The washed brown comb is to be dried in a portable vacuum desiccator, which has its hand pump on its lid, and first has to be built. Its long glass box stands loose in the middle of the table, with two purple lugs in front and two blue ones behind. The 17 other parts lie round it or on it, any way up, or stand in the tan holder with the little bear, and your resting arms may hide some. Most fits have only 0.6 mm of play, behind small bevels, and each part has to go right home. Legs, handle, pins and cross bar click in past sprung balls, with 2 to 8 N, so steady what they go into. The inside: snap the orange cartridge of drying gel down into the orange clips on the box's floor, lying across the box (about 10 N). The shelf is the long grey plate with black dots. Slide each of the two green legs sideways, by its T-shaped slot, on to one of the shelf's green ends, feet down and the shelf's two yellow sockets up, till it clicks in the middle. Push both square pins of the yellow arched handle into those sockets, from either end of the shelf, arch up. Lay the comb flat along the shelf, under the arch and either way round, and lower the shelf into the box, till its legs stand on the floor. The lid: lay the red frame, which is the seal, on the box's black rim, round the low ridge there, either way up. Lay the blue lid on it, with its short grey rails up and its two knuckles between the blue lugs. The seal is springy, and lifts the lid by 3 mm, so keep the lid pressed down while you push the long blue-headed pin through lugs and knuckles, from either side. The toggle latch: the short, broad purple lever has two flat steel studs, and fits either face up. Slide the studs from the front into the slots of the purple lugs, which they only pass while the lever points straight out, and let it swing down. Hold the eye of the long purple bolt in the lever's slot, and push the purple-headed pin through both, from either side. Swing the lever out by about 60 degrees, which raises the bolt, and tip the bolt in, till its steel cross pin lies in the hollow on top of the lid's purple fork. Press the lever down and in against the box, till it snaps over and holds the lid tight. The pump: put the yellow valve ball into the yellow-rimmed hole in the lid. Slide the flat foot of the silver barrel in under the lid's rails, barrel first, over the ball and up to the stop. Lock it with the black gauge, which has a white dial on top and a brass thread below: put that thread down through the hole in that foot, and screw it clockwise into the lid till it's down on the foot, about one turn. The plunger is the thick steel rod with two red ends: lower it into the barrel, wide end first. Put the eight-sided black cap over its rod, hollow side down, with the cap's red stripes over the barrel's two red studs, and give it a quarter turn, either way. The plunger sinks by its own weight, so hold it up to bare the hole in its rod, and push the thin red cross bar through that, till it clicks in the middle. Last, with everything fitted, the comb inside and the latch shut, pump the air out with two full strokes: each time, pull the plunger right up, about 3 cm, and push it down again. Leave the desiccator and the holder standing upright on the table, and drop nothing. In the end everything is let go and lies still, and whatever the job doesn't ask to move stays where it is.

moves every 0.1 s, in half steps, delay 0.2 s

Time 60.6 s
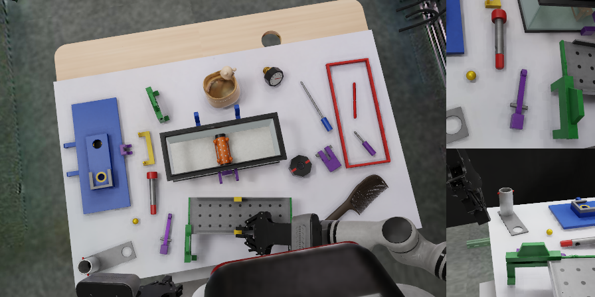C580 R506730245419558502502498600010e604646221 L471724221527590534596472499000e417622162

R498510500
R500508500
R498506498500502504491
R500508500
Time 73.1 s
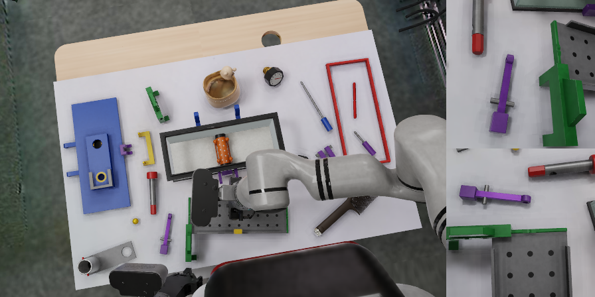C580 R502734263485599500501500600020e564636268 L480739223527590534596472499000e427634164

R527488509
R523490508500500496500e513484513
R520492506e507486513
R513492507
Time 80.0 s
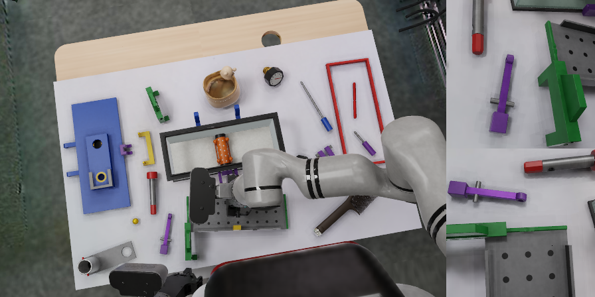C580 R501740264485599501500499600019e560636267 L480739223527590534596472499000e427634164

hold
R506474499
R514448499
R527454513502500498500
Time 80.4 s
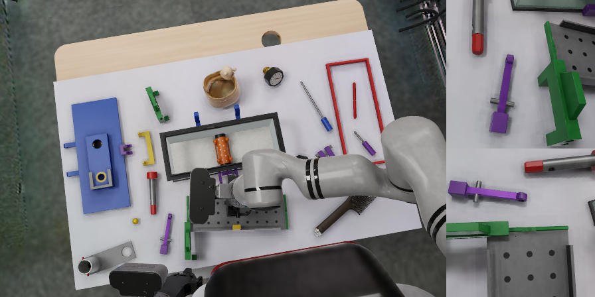C580 R501739263485599500500500600019e561636267 L480739223527590534596472499000e427634164

R536474518502500496500
R535482513
R527486511500502496500
R523488508
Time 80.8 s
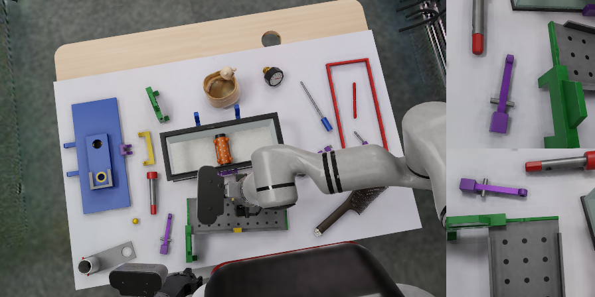C580 R506732264486599500499500600020e566633271 L480739223527590534596472499000e427634164

R515490508
R513492507
R513492507
R514492505500500498500
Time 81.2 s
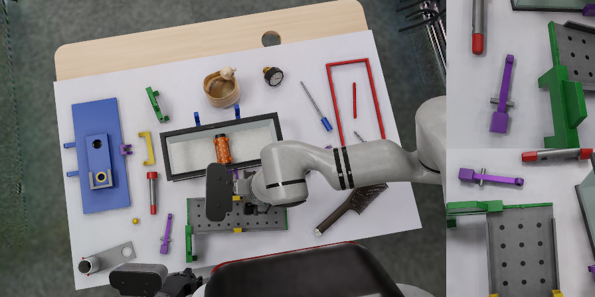C580 R510730265488599500500500600020e569631272 L480739223527590534596472499000e427634164

R512494505
R510494505
R505494507
R504498504
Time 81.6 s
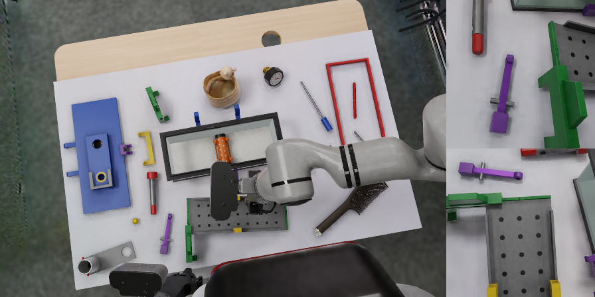C580 R512728265489599500499500600020e571630273 L480739223527590534596472499000e427634164

hold
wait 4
R472508499500498502500
R448516495500494504500
R451512489500494504500
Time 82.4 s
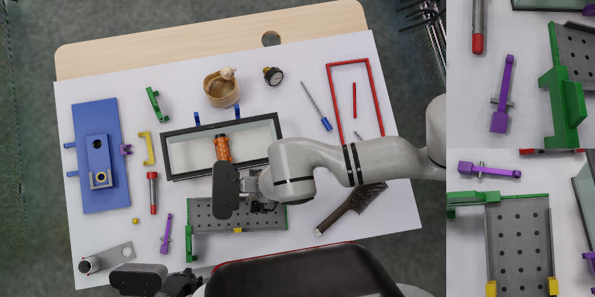C580 R512729266489599500500499600020e571630273 L480739223527590534596472499000e427634164

R463516490500496504500
R467520493
R469520493
R480510494
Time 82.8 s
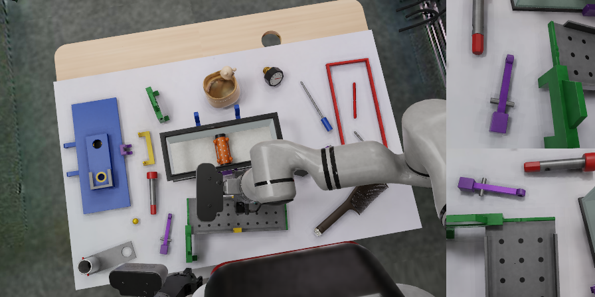C580 R504732265486599500497499600020e564632271 L480739223527590534596472499000e427634164

R490512495
R494518497
R494518497500498502500
R496514498
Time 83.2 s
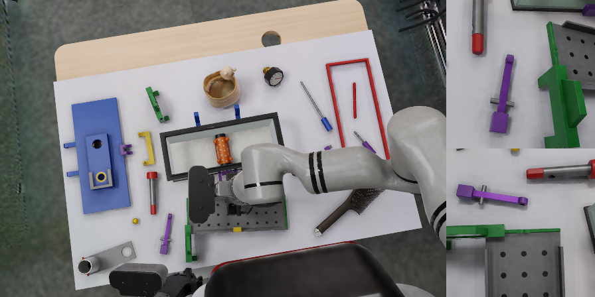C580 R501735265486599500496499600020e561634269 L480739223527590534596472499000e427634164

R498510498
R498510498
R498512498
R498510498
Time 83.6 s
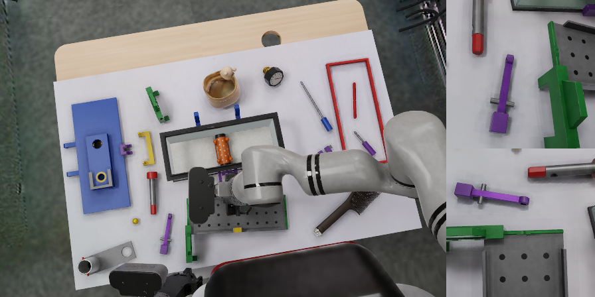C580 R500738265485599500496499600020e560635268 L480739223527590534596472499000e427634164

R498506498500500500490
R498504498500500500490
R498504498500500500484
R498504498500500500490
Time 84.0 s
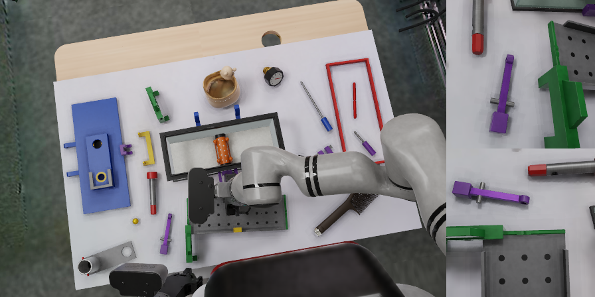C580 R500739265485599500496499600013e560636268 L480739223527590534596472499000e427634164

hold
hold
hold
hold
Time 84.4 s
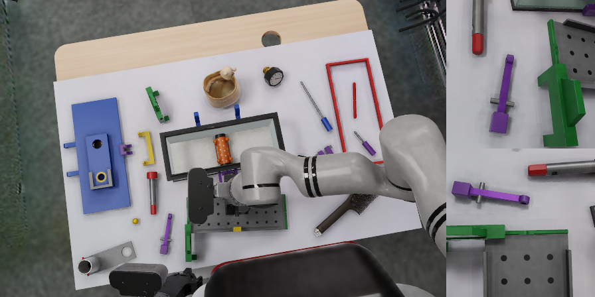C580 R500740265485599500496499600003e560636267 L480739223527590534596472499000e427634164

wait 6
R500498498 L500496502500496500500
R500494498 L502492504500492500500
R500490500 L504490504500492500500
R500488502 L504490504498492500500
R498492502 L500494504
hold
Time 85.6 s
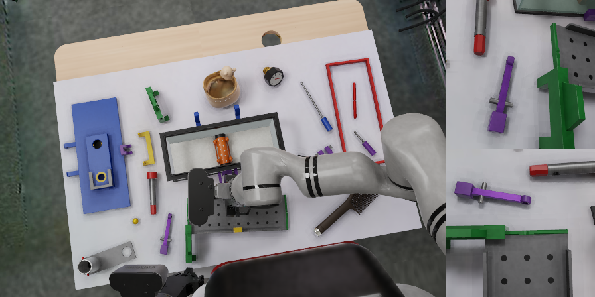C580 R500738264485599500496499600003e560635268 L481737224526590534596471503000e429634163

hold
hold
L500502504
L499504508502500500500
L499504508
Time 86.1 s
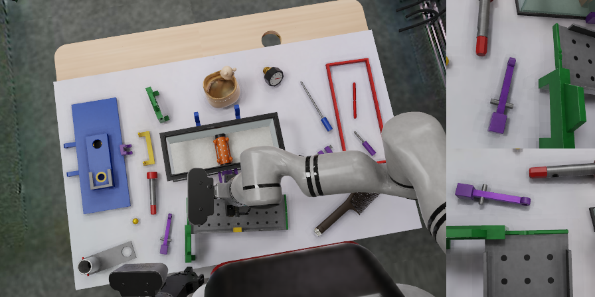C580 R500738264485599500496499600003e560635268 L481736224525590534596471504000e430634162

L499502508
L501502512
L499502510
L499502508
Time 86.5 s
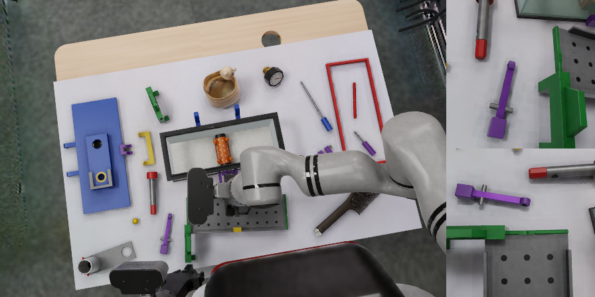C580 R500738264485599500496499600003e560635268 L481737226525590535596471504000e430635163

L499502510
L499502510
L499500512
L499500510
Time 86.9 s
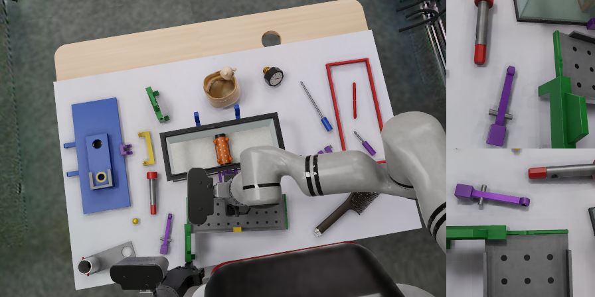C580 R500738264485599500496499600003e560635268 L481737228526590535596471504000e429636165

L499500512
L499500512
L499500512
L499500512
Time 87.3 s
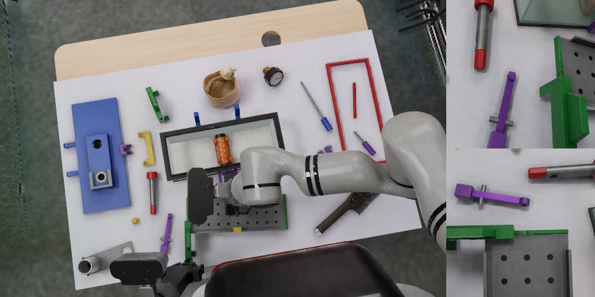C580 R500738265485599500496499600003e560635268 L481737229525590535596471504000e429637166

L499500512
L499500512
L501500512
L499500510
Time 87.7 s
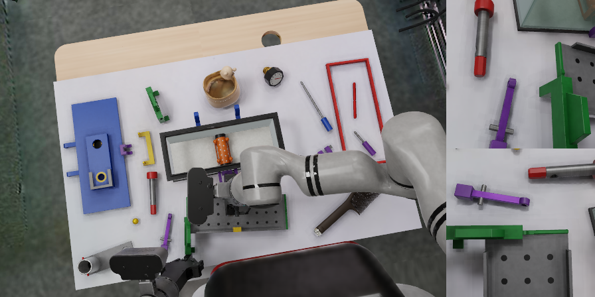C580 R500738265485599500496499600003e560635268 L480737231525590535596471504000e428638168

L499500510
L499500510
L501500512
L499500510
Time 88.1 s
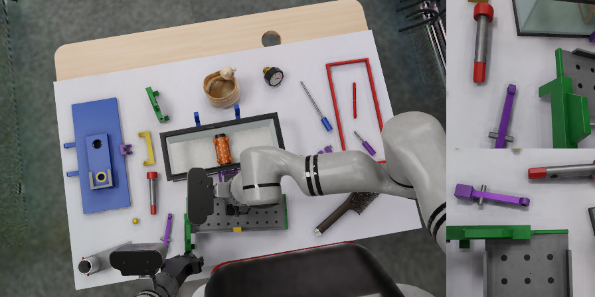C580 R500738265485599500496499600003e560635268 L480737233525590535596471504000e428639170

L499500510
L499500512
L499500512
L499500510
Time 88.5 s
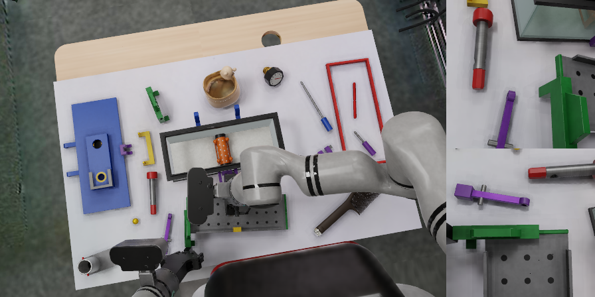C580 R500738265485599500496499600003e560635268 L480737235525590535596471504000e427640171

L499500510
L499502512
L499502512
L499500508
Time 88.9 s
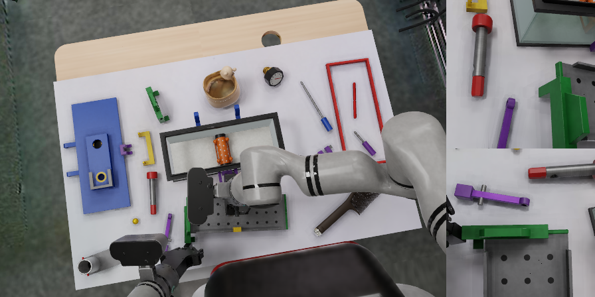C580 R500738265485599500496499600003e560635268 L480737237525590535596471504000e427641173

L499500508
L499500508
L499500510
L499502508
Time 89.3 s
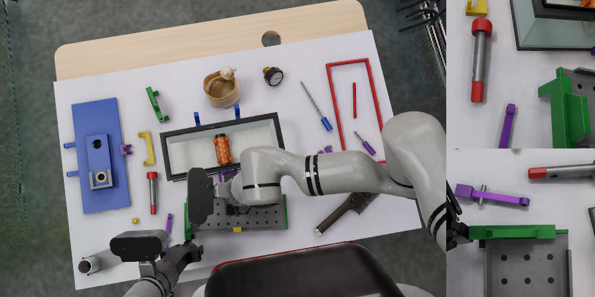C580 R500738265485599500496499600003e560635268 L480737239525590535596471504000e427641175

L499502508
L499500508
L499500508
L499500508
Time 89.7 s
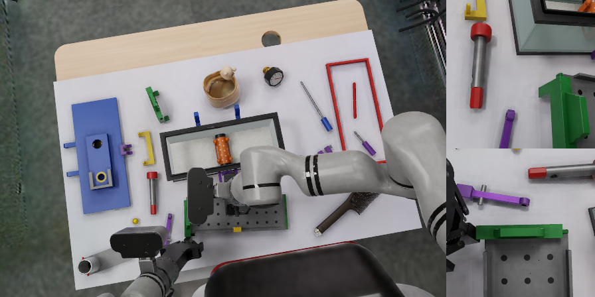C580 R500738265485599500496499600003e560635268 L480737241525590535596471504000e426642176

L499500510
L499500512
L499500510
L499500506
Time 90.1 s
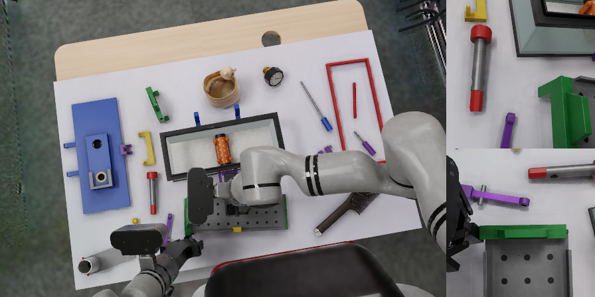C580 R499738265485599500496499600003e560635268 L480737242525590535596471504000e426642177

L498498504
L498498504
L498500504
L498500504
L498500504
L498500504
L498498504
L500498504
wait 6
L497488486
L495478467
L487456471500500496500
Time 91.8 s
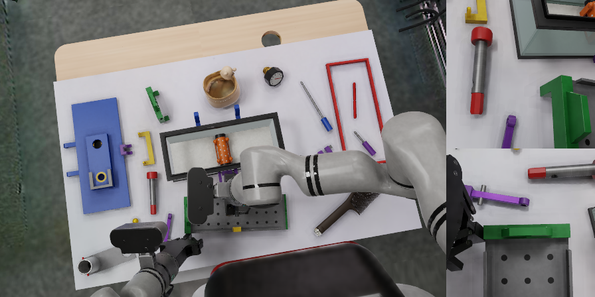C580 R499738265485599500496499600003e560635268 L480737242525590535596472504000e426642177

L475440484
L472456541497498494500
L477478588495496487500
L483482615499494490500
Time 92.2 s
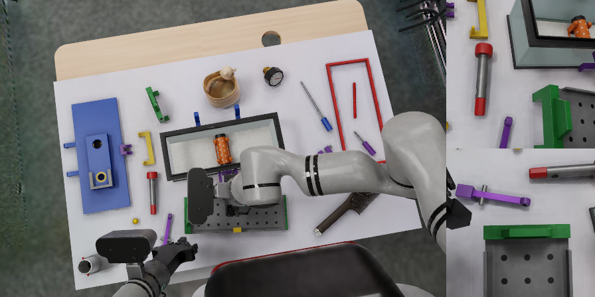C580 R500738264485599500496500600003e560635268 L477726242528589537595468505000e420637176

L485484615499494492500
L487484613500488504520
L483482615500482516520
L493484614501476530515
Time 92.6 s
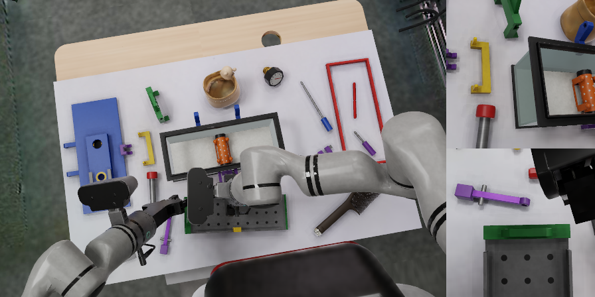C580 R500738264485599500496499600003e560635268 L473722266531587538592463511002e414639197

L489484615502472540500e607552617
L499478616504472543500e622528628
L504488563502484524500
L515494515501500506500
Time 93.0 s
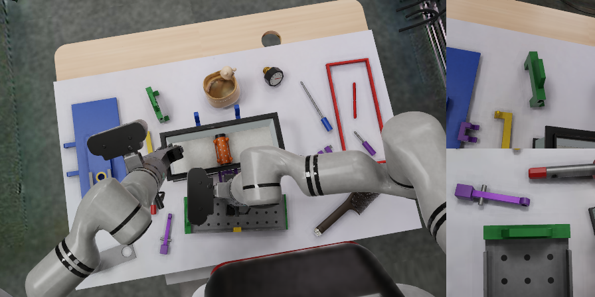C580 R500738264485599500496499600003e560635268 L468719291500590543594485530019e427647217

L497508492
L497508492
L497506492
L497506492
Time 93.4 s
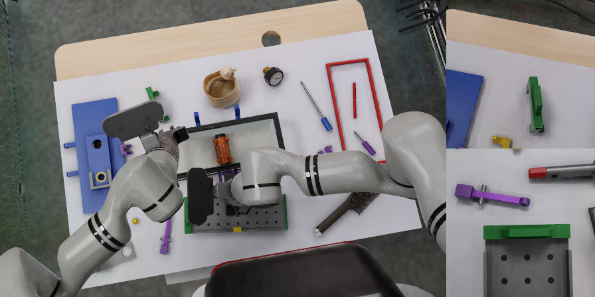C580 R500738264485599500496499600003e560635268 L469717297493589545594490533019e435648226

L497506492
L497506492
L497506492
L497506494
L498504498
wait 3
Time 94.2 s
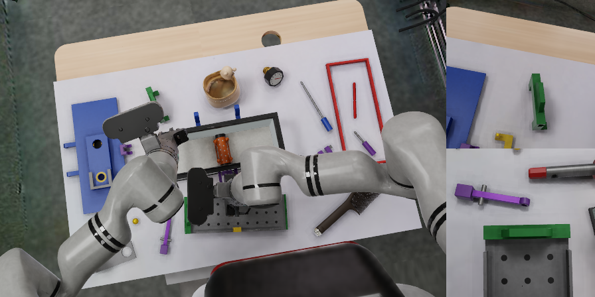C580 R500738264485599500496499600003e560635268 L469717296493589544594491533019e435648225

R506478499500498500498
R515458495
R524446506502480498498
R533444513504462496498
R538450520508444497498
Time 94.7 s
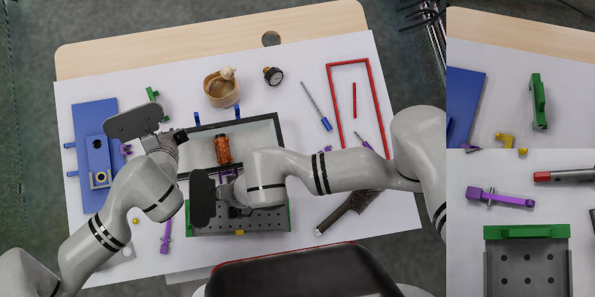C580 R501732263485599499492500600003e562632271 L469717296493590544594491533019e435648226

R544456522509428495498
R546458523509426493498
R542458524511426495498
R542458522508426497498e528458519
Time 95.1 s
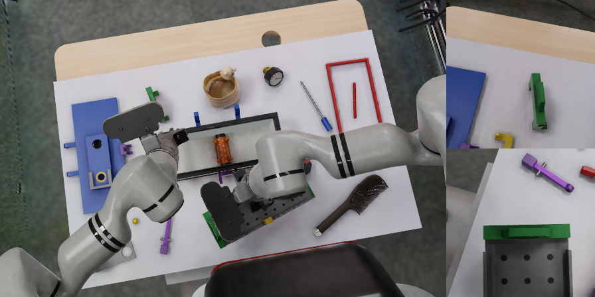C580 R509722265489599498448496585003e567623278 L469718296493590544594491533019e435648226

R542458524506426497498e531462515
R544460520507428495498
R544458520507428495498
R544458522505426494498
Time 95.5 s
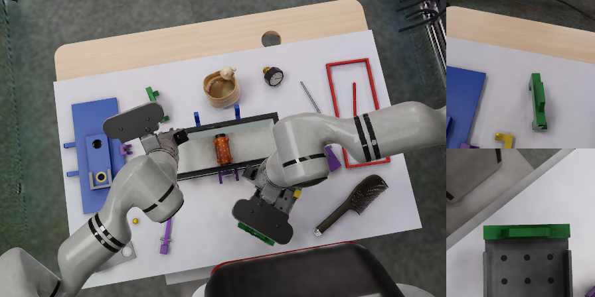C580 R517714269493600498409494541003e571613282 L469718296493590544594491533019e435648226

R544458524504426496498e531460507
R542458522504426496498e534464503
R544460518503428494498
R542458520503428494498
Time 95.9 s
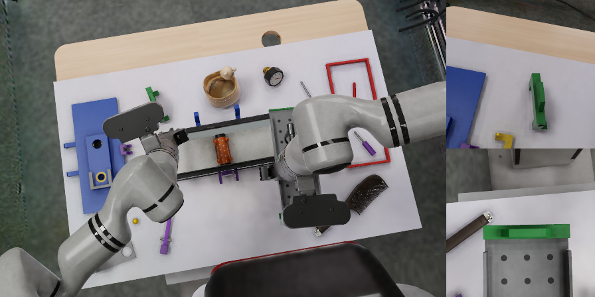C580 R526705272497600498402496483003e576603284 L469718296493590544594491533019e435648226

R542456522504428496498
R527474515502460498498
R509490509502494498498
R498498502
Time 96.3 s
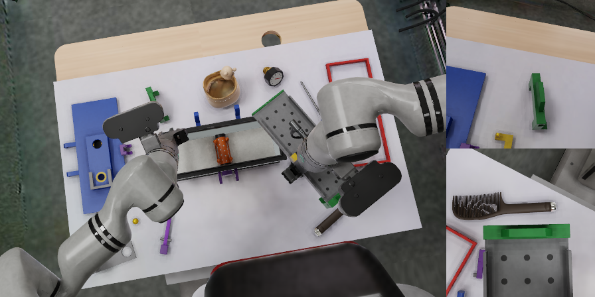C580 R534698276501600499423500436003e581595285 L469718296493590544594491533019e435648226

Re502508498
Re504508498
hold
hold
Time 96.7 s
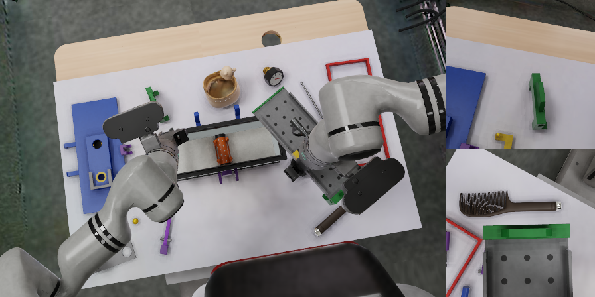C580 R534697276501600500424501435003e582595284 L469718296493590544594491533019e435648226

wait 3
L488512525502498504500
L477524550501496508500
L486514541501498506500
L490514541503498506500
